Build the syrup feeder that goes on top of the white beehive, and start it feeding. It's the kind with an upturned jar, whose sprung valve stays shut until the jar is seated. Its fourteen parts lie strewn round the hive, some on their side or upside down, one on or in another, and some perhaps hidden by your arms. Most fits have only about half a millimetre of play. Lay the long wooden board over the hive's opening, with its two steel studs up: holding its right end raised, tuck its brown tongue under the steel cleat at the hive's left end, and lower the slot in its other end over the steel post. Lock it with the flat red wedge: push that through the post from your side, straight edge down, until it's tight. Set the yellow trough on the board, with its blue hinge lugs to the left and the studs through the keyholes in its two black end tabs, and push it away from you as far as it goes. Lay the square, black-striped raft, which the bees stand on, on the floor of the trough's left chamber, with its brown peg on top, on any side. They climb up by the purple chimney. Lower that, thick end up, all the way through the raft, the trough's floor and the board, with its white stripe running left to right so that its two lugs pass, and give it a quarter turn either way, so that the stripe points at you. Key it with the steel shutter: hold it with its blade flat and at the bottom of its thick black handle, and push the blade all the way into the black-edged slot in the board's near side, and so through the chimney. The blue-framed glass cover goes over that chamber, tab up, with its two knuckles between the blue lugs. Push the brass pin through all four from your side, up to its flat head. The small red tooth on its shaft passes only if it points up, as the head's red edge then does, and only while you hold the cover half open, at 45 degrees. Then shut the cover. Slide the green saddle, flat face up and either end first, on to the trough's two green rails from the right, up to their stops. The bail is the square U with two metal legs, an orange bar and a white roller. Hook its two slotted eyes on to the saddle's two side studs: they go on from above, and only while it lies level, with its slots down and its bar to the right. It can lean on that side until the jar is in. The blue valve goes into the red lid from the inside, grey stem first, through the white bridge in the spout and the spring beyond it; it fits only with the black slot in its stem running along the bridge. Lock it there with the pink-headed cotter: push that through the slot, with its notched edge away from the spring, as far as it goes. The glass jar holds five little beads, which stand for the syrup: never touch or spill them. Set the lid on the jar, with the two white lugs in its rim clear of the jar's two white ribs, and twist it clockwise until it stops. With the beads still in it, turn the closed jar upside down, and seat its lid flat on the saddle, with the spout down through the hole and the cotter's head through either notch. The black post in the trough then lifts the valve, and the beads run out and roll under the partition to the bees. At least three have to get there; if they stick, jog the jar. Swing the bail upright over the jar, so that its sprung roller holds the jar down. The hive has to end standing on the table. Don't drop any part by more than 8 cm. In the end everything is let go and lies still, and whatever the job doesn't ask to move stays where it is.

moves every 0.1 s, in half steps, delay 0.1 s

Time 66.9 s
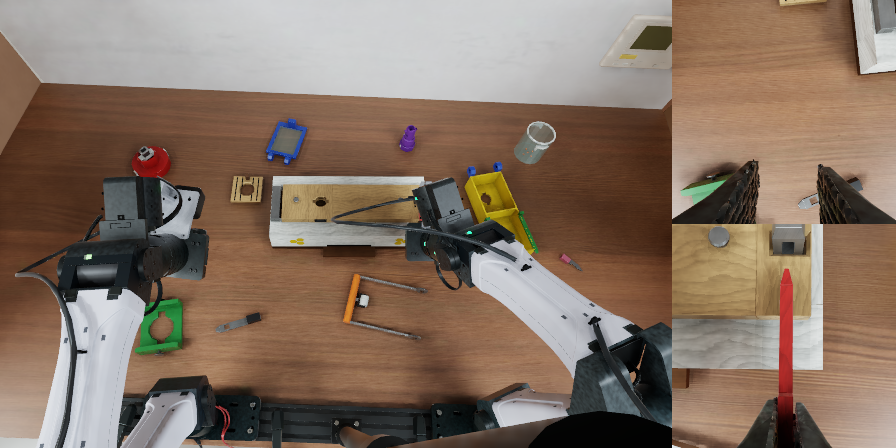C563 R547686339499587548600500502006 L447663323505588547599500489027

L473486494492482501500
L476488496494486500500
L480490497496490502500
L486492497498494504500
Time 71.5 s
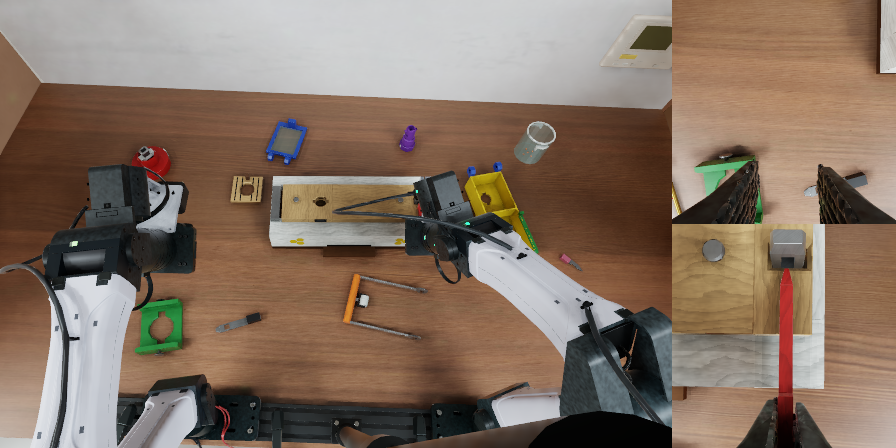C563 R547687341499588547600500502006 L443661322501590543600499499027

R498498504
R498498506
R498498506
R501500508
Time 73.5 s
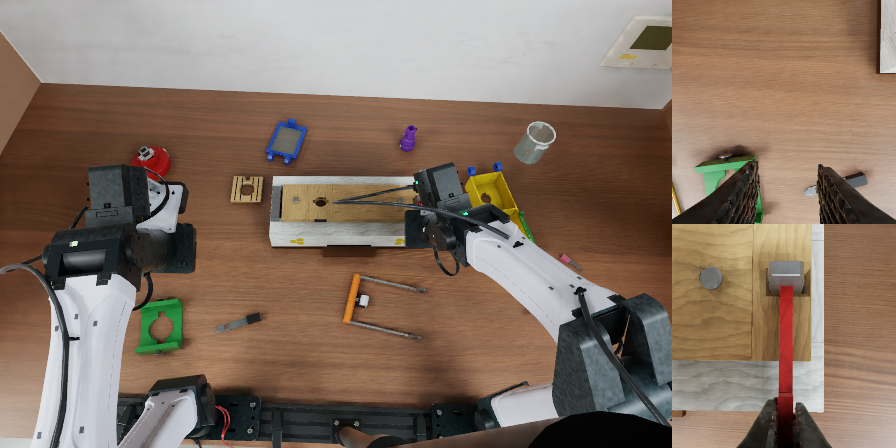C563 R547687345499589546600501502006 L443661322501590543600499499027

R499504514
R499504514498500500500
R501502514
R501502514
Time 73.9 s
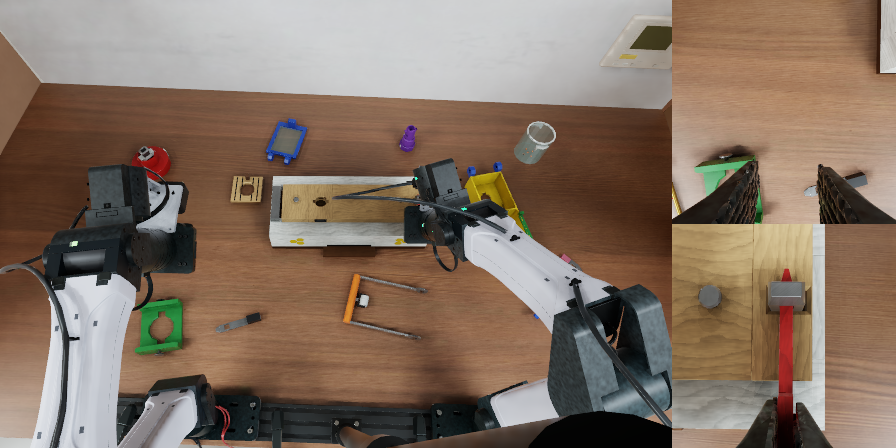C563 R547688348499588547600501502006 L443661322501590543600499499027

R501504510
R499504510
R501502508
R501502508502502500500
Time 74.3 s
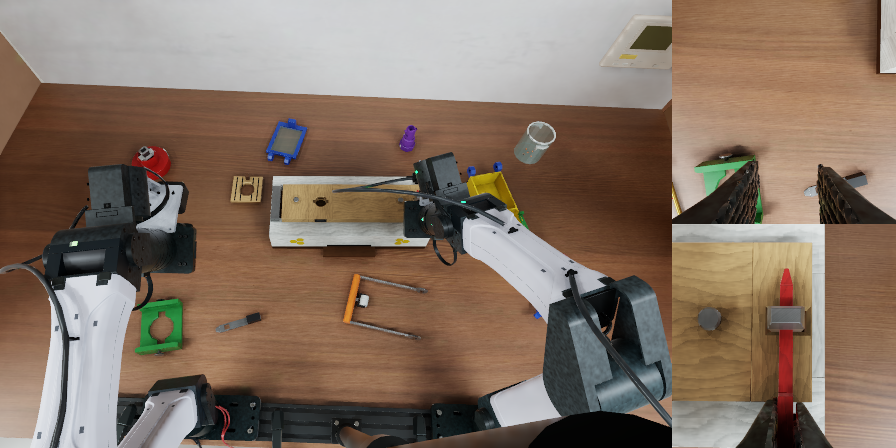C563 R547688350498588547600501502006 L443661322501590543600499499027

R501500510
R501500514
R501500518
R501498520504502500500
R501498518
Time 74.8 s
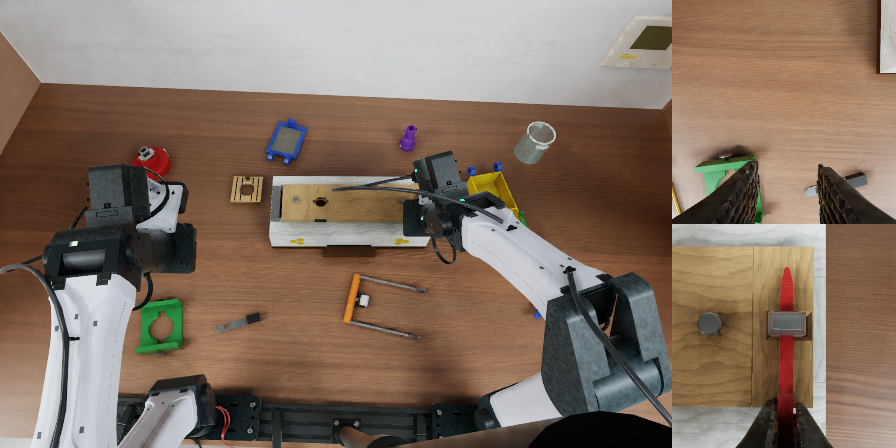C563 R547688350498589546600501502006 L443661322501590543600499499027

R501496516
R501496514
R501496514
R501496514
R501496514
R501496512
R501496512
R501496512
R501496512
R501496512
R501496512
R501496512
R501496512
R500498506502500500490
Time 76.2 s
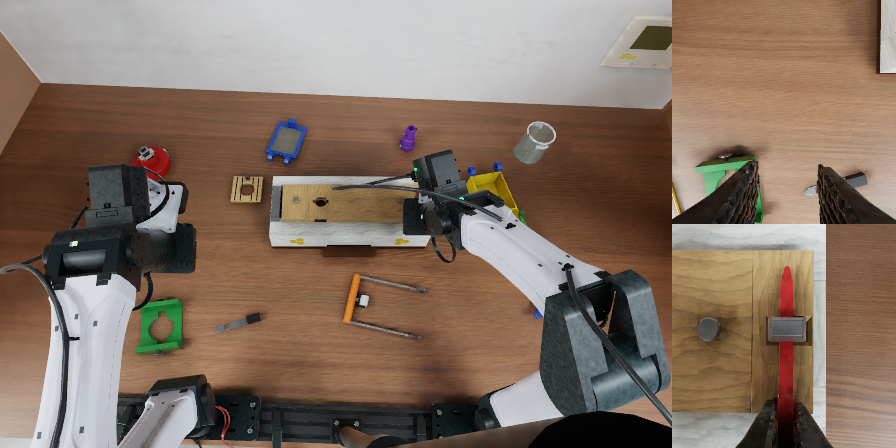C563 R547688351499589546600501502006 L443661322501590543600499499027

R500500498500500500494
R500500500500500500517
R500500500500500500517
R500500498500500502512
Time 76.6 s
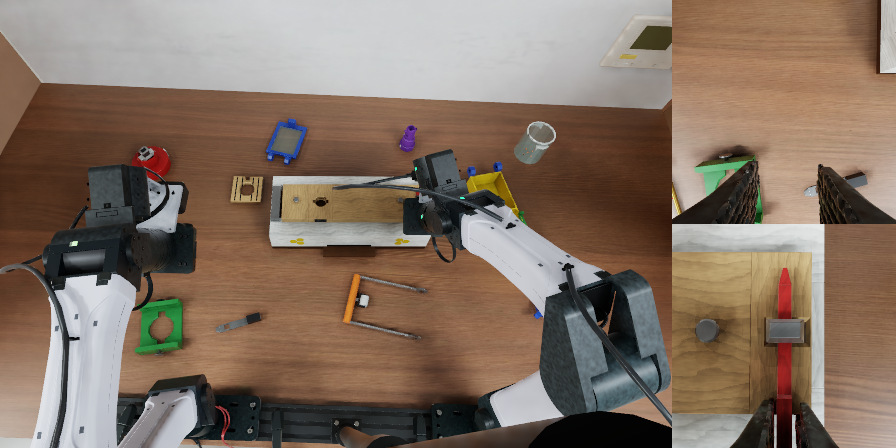C563 R547688352499588547600501501015 L443661322501590543600499499027

R499504490
R499506488
R499506488
R499498484
R499490480
R496482478
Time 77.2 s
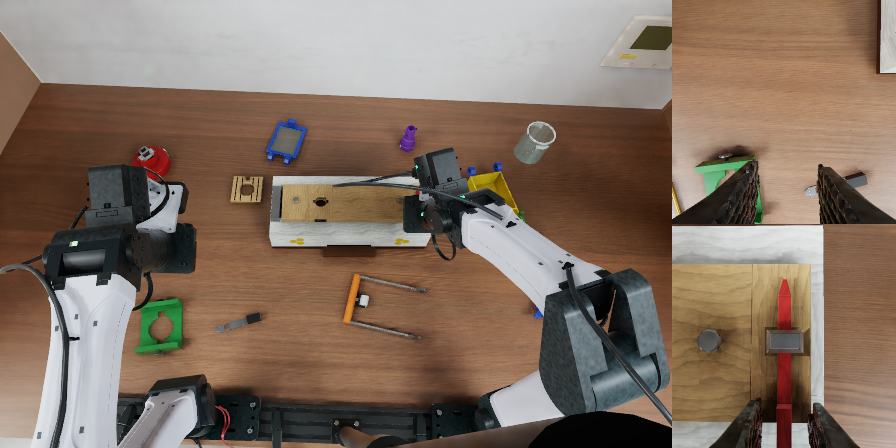C563 R547688352499588547600501501021 L443661322501590543600499499027

R495470480
R505446480502498502500
R510430477
R532432502502494502517
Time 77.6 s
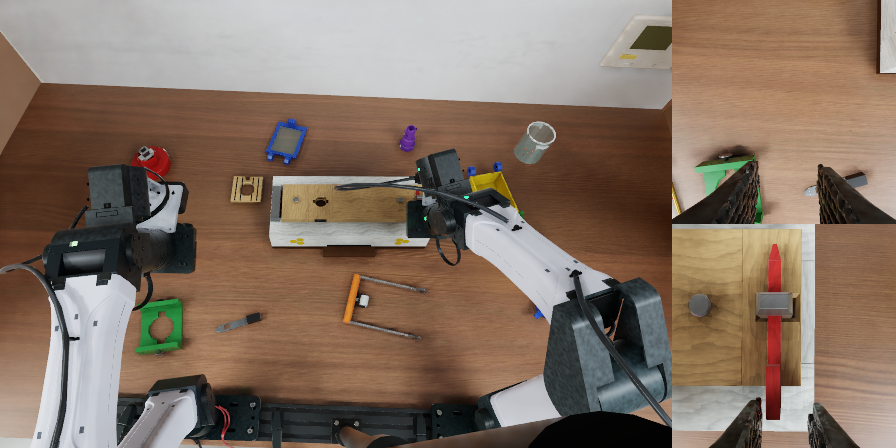C563 R549686347500591542600500502021 L443661322501590543600499499027

R556442524502492502517
R575460533498488500507
R550478520496486500500
R544494523494482500532
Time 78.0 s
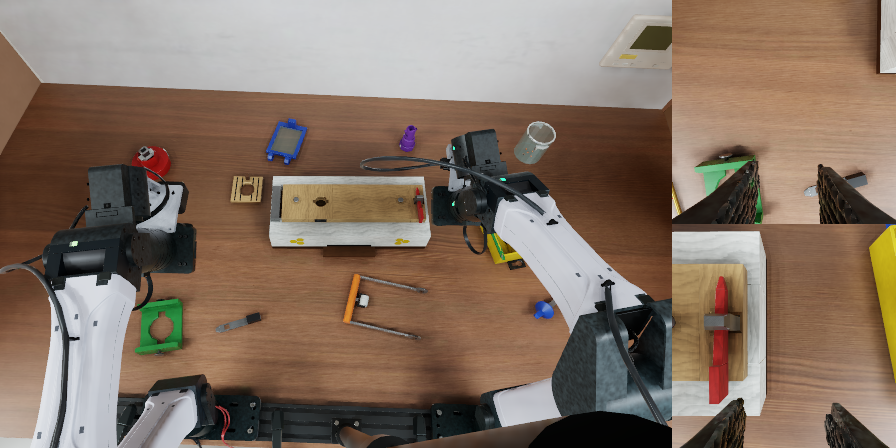C563 R559677350499591542600500501038 L443661322501590543600499499027

R550506522490482499532
R568508529488482499515
R548504523492484499500
R546508523494482498517
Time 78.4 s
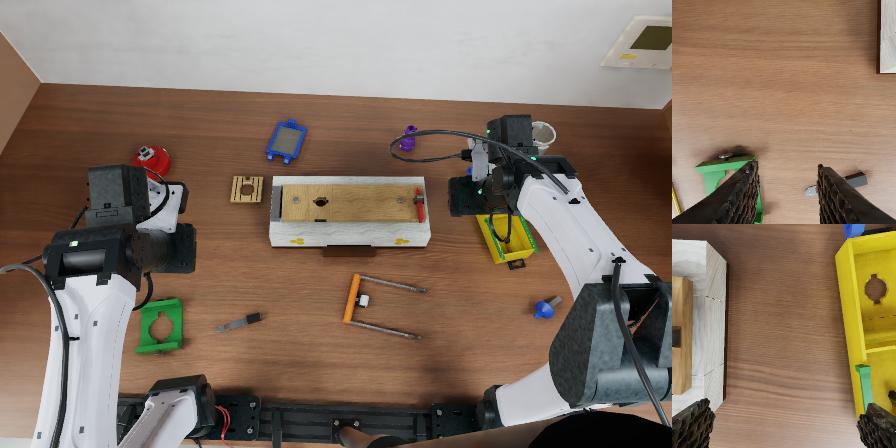C563 R570678354498593537600500506070 L443661322501590543600499499027

R550514522492482501517
R566522529490482499508
R548520521492484501500
R544524521494484500500
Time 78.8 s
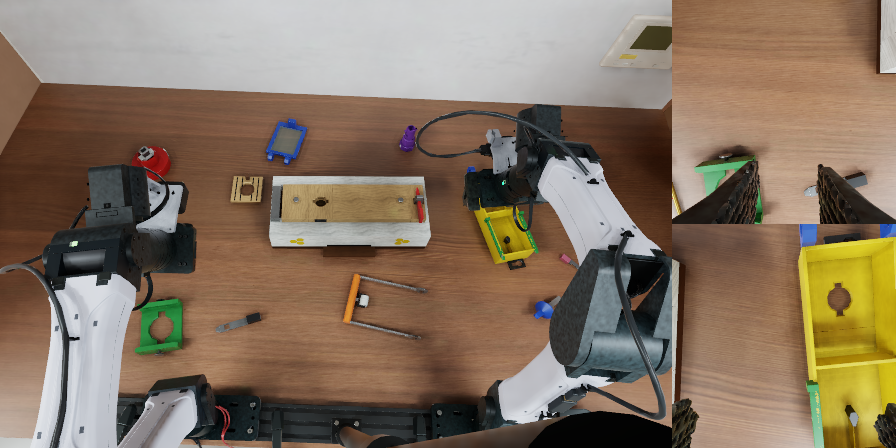C563 R580681358497595532599500511086 L443661322501590543600499499027

R540526521494484500500
R546530521492486501500
R539530515492488501500
R525520512494490500500
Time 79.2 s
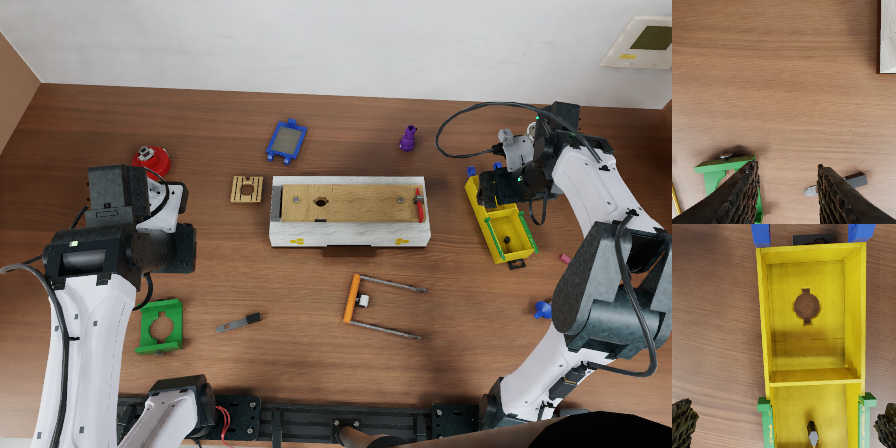C563 R588685362495596528599500516086 L443661322501590543600499499027

R511518511498490500500
R503520510498492500500
R499524510
R501524510
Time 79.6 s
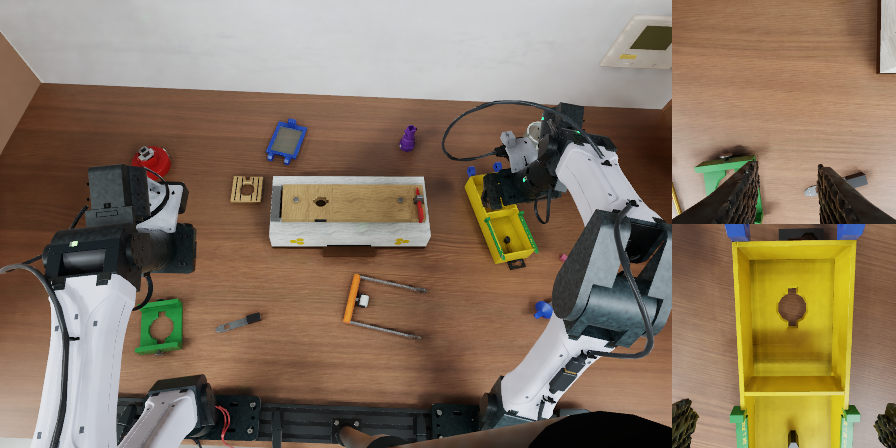C563 R591689363495597526598500520086 L443661322501590543600499499027

R501520510
R499520508
R498522506
R498522504
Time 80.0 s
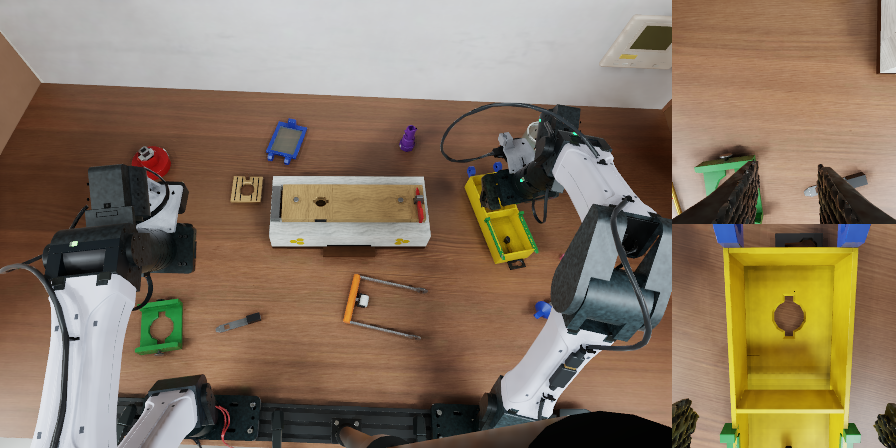C563 R591691365495596526598499520086 L443661322501590543600499499027

R498518500
R498514498
R498512496
R498512498
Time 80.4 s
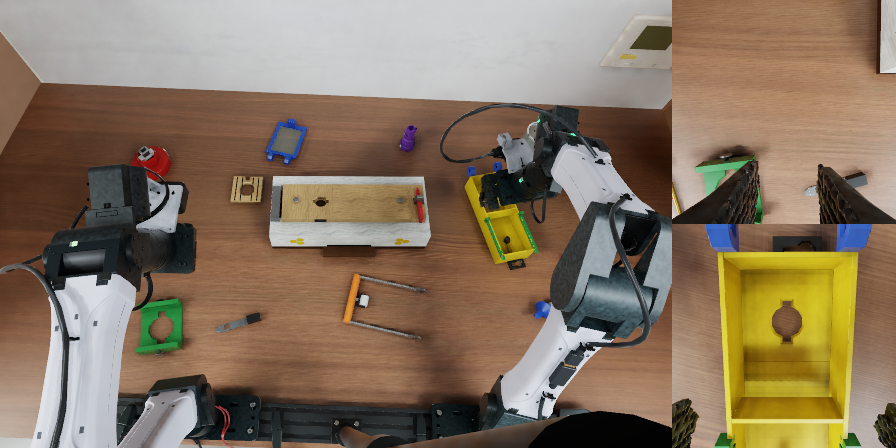C563 R591692365495596526598499521086 L443661322501590543600499499027

R498512496
R498512498
R498510496
R498508496
R498504496
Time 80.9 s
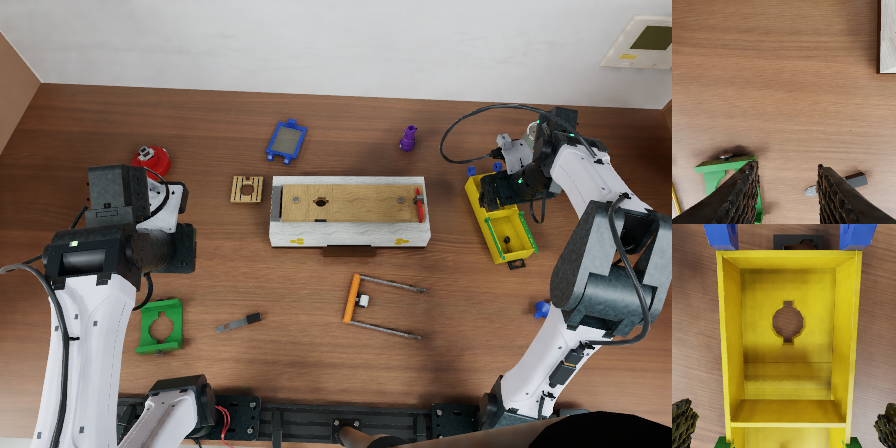C563 R591693365495596526598500521086 L443661322501590543600499499027

R498504496
R498504496
R500504496
R500504496
R500504496
R500504496
hold
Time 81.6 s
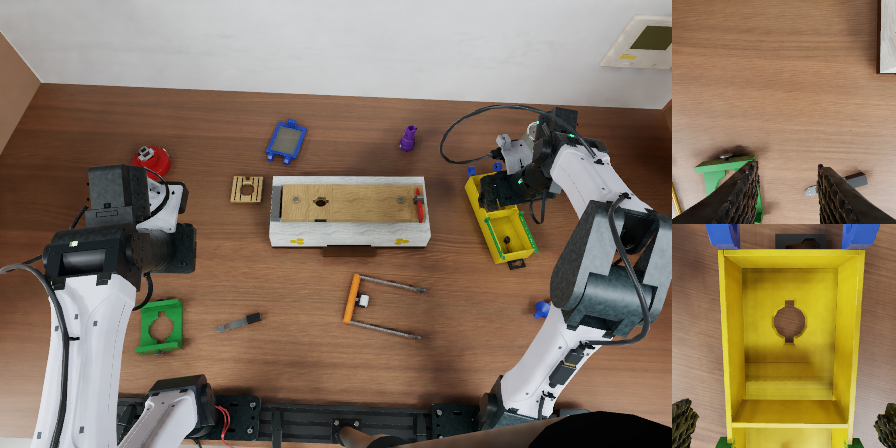C563 R591693365494596526598500521086 L443661322501590543600499499027

hold
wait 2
R500506502
R502512504
R502516504
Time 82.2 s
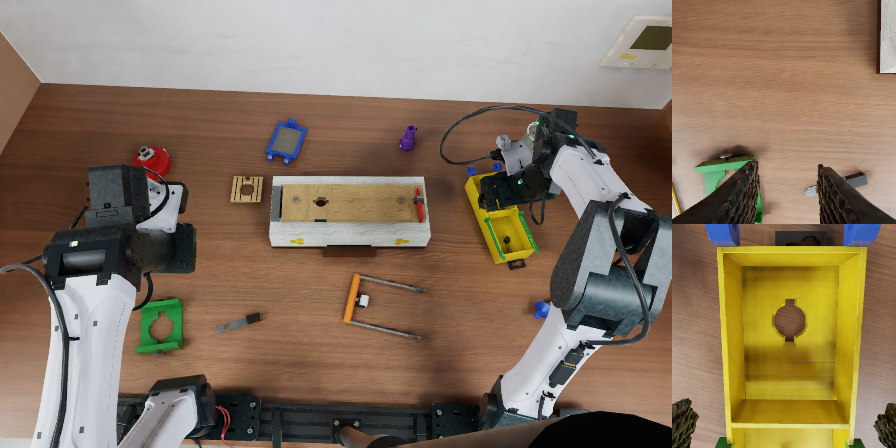C563 R591694365494596526598500521086 L443661322501590543600499499027

R504518504
R502512502
R500506502
hold
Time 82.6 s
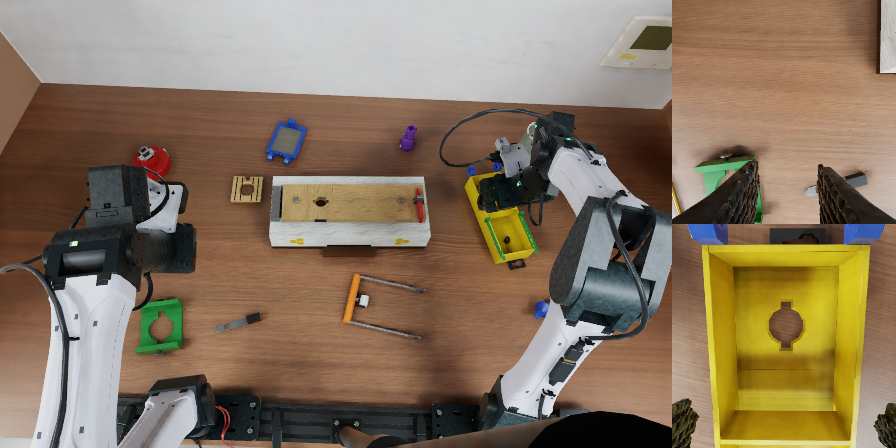C563 R592697366494597525598500521086 L443661322501590543600499499027

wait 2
R498500502
R498502502
R496504502
R496506502
R494506502
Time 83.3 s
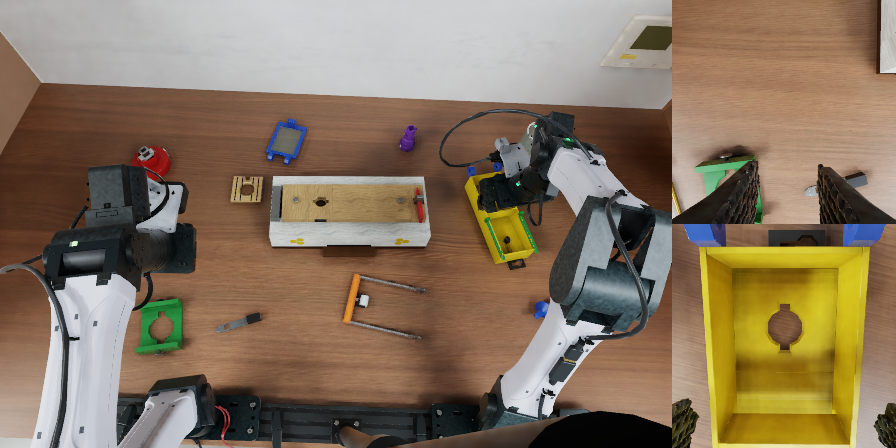C563 R592697366494596526598500521086 L443661322501590543600499499027

R494508500
R494508500
R494510502
R494514502
